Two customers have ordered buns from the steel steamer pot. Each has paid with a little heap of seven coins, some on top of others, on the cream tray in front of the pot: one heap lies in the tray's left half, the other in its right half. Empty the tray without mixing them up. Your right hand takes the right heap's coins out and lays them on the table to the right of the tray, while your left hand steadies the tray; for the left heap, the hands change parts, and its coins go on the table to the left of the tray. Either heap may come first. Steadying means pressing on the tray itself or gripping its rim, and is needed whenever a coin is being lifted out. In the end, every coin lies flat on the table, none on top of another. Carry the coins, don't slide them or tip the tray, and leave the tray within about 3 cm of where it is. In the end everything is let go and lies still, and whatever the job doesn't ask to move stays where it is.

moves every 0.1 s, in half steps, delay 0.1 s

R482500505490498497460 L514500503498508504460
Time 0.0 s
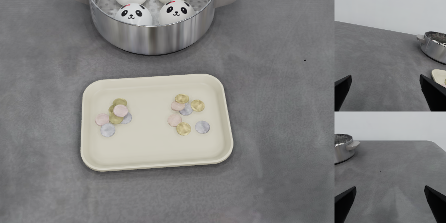C557 R578623326494522597600501506092 L426624317494524597598484510093

R463502510480494495460 L528502504494516508460
R435492520467492490460 L556502509491532516460
R412476529461492488473 L575500512489544519466
R400480534455490485485 L583502515489550521478
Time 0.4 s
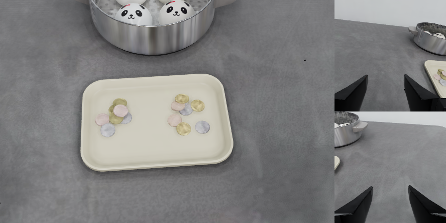C557 R568627327489542590599496514042 L433626318505531595599489498042

R402492534451492485495 L583502515489550523491
R400504532447490485500 L583504515491552523500
R398510530447490485500 L583506515491552521500
R396514526445488485500 L583512515491552521500
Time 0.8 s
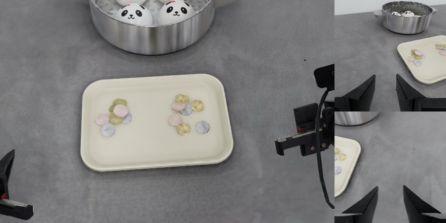C557 R547628335490574567596490525032 L450630321532545584593501464027

R396520524443488485500 L583514515491552521500
R399526522441488485500 L581518515489552521500
R399530520441486483500 L581522515489552521500
R401534518441486483500 L579528515489552521500
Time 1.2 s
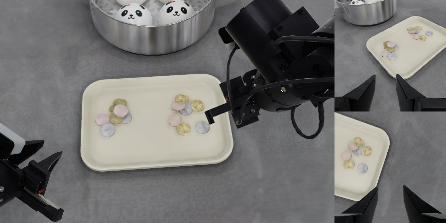C557 R529632340494592540593491535032 L463634323547557568579507439027

R403538514441486481500 L577532513489552519500
R430532506451488483500 L560526508491542516500
R454524497463490488500 L544522501493532512500
R480508495480494493500 L524512499496518506500
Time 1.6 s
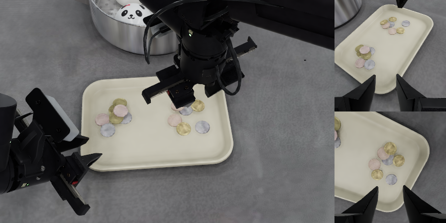C557 R512638345501600509589495545032 L475639326556567549559509420027

R494502496490498495500 L510506497498510502500
R498498496 L504502496
L504502496
R498502498 L504502498
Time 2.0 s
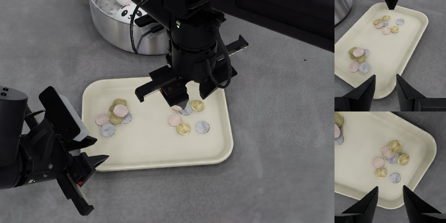C557 R511639344503600503589496546032 L477640326557568545554510417027

R496502500 L504502498
hold
hold
hold
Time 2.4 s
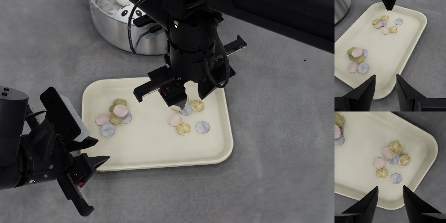C557 R511639344503600502589496546032 L477640326558568544553509416027

hold
hold
R502502498502490500500 L506510496493518510500
R506502498500482500500 L512522493487538517500
R510504497500470500500 L511534489481554523500
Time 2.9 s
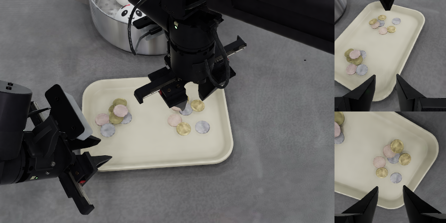C557 R511639344504600502587496549032 L479641326559571539547509412027

R512502499502462502500 L505542486478558527500
R514502499502458502500 L501540486481556525500
R512502501502458502500 L499538484481552523500
R512502501502458502500 L497534486487534513500
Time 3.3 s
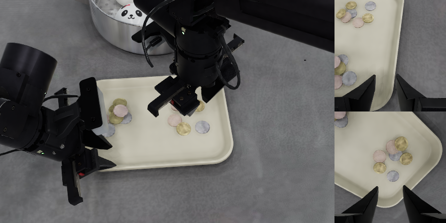C557 R513640343503600502574496567032 L480647326555583511515503401027

R514502499502458502500 L497532486494516506500
R512502501502466502500 L499520490496504500480
R508500500500474502500 L500510494498502500480
R504500500500486502500 L500504496498500500489
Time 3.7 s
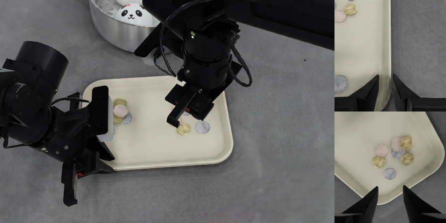C557 R516641343502600503556496583032 L480652325552585502504499400009

R502498500500494502500 L498504496
L498504496
L498504496
L498504496
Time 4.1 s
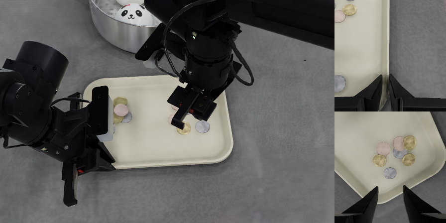C557 R516641343502600503554497584032 L480652325553585502504499400009

L498504496
L498504498
L496502498
L498502498
L498502498
L498502498
L498502498
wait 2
R500520502
R498538502 L500500500
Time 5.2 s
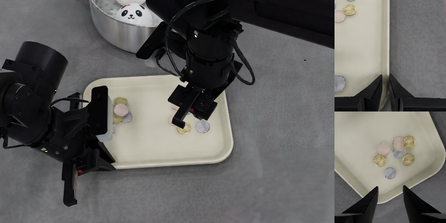C557 R516642343501600503554497584032 L480652325553585502504499400009

R498544502
R498542504
R498540502
R498540502
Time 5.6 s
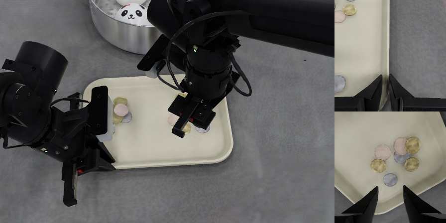C557 R516649343501600503554497584032 L480652325553585502504499400009

R498538502
R498536502
R500524500500500500484
R500514500500500498484
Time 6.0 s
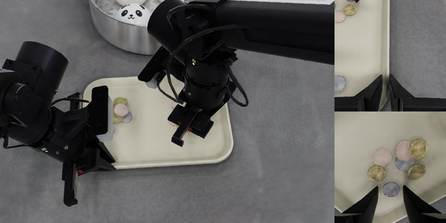C557 R515654343500600503554498584029 L480652325553585502504499400009

R502508504502500498490
R504504504502500496494
R504484504502500496494
R504464504502500496494
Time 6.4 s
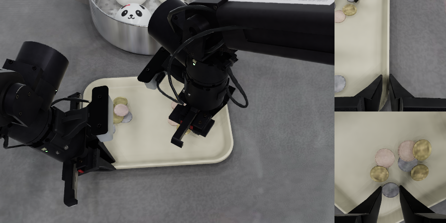C557 R515653342500600503554498584023 L480652325553585502504499400009

R502458502500500498504
R502462500
R502480500
R502492500
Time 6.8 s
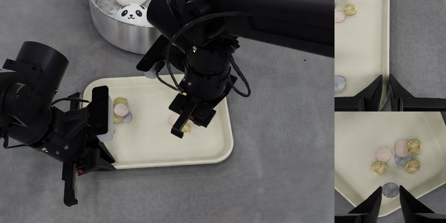C557 R515648343500600503554498584023 L480652325552585502504499400009

R502496502
hold
hold
hold
hold
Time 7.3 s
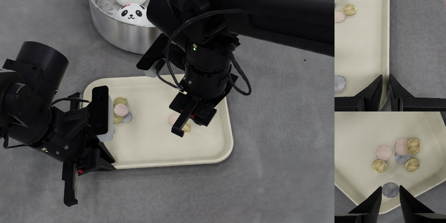C557 R515647343501600502554498584023 L480652325552585502504499400009

hold
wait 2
R523496513500494500500
R547490525500488500500
R580490541500480500500
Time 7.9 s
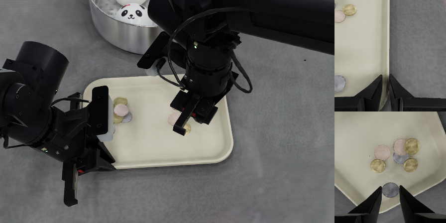C557 R517646344500600503552497586023 L480652325552585502504499400009

R597492548500476500500
R603510548500472498500
R601522548500470500500
R566540534500472500500
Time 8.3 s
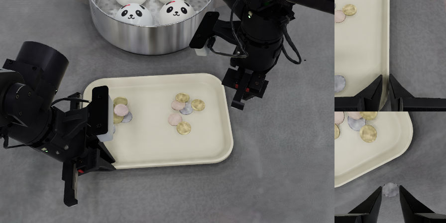C557 R539646355501600503539497592023 L480652325552585502504499400009

R539550520500478502500
R508548504498486502500
R500534500498492502500
R494518498498496504514
